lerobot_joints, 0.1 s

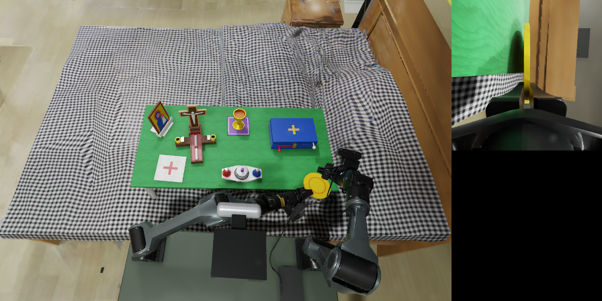R joints -20 67 -41 3 39 -5, 268 -381 459, 51 -15 -85, 28 96 0, 66. L joints -68 160 -103 1 -42 88, 247 -328 290, 35 -92 -16, 6 -15 99, 6. Camera -138 21 1347, 47 1 -88, 5 -100 2
{"right_j1.pos": -19.5, "right_j2.pos": 66.8, "right_j3.pos": -41.0, "right_j4.pos": 3.4, "right_j5.pos": 39.2, "right_j6.pos": -5.5, "right_grip.pos": 76, "left_j1.pos": -68.2, "left_j2.pos": 159.7, "left_j3.pos": -102.6, "left_j4.pos": 1.3, "left_j5.pos": -41.7, "left_j6.pos": 88.0, "left_grip.pos": 7}

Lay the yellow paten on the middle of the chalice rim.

{"right_j1.pos": -19.5, "right_j2.pos": 66.8, "right_j3.pos": -41.0, "right_j4.pos": 3.4, "right_j5.pos": 39.2, "right_j6.pos": -5.5, "right_grip.pos": 77, "left_j1.pos": -68.2, "left_j2.pos": 159.9, "left_j3.pos": -102.6, "left_j4.pos": 1.1, "left_j5.pos": -42.9, "left_j6.pos": 88.1, "left_grip.pos": 0}
